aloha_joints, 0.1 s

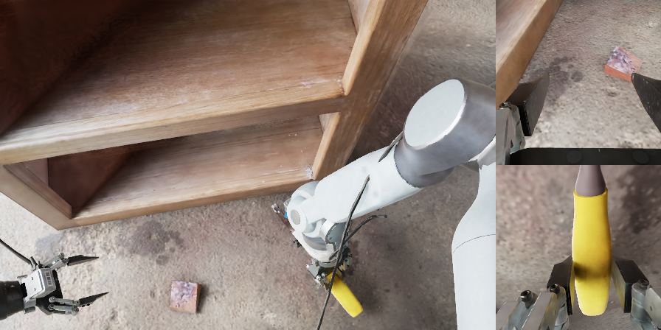R joints 12 76 -121 79 141 -34 24, 247 -202 41, -32 -20 -93, 50 -87 1, 31. L joints 73 -46 -19 -62 -18 -32 70, 296 269 133, 23 -85 -47, -97 -26 0, 72. Camera 103 -3 1212, 34 -3 -94, -10 -99 0
[1.267, -0.806, -0.336, -1.090, -0.319, -0.554, 1.218, 0.71, 0.202, 1.330, -2.109, 1.376, 2.465, -0.590, 0.418, 0.30]

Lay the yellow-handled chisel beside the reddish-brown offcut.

[1.267, -0.806, -0.336, -1.090, -0.319, -0.554, 1.218, 0.70, 0.226, 1.315, -2.068, 1.459, 2.599, -0.497, 0.504, 0.00]
